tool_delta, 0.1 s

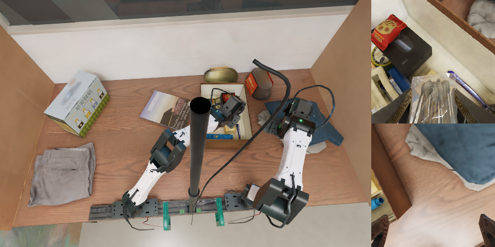R 387 790 378, 18 91 36, 90 0 -44, 93. L 214 883 510, 41 77 49, 72 6 -69, 42. Camera 1007, -1 88 47, 100 2 0

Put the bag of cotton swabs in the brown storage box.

R500500500500500500501 L505506519502506496497
